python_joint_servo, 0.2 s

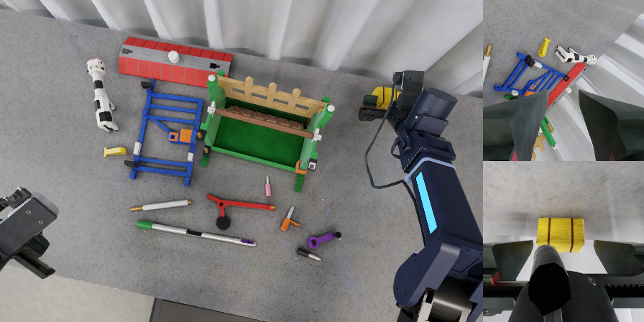R joints -7 168 131 -7 -9 -10, 678 -314 38, 72 7 -69, -10 99 -1, 85. L joints 12 60 37 -26 0 57, 289 316 258, 64 13 -76, 51 66 55, 34. Camera 311 -16 768, 21 3 -98, 18 -98 1
right.servo_j([-0.128, 2.931, 2.280, -0.128, -0.156, -0.172])
right.gripper.move(0.085)
left.servo_j([0.203, 1.047, 0.645, -0.452, 0.000, 0.998])
left.gripper.move(0.034)

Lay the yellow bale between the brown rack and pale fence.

right.servo_j([-0.129, 2.959, 2.293, -0.099, -0.151, -0.169])
right.gripper.move(0.086)
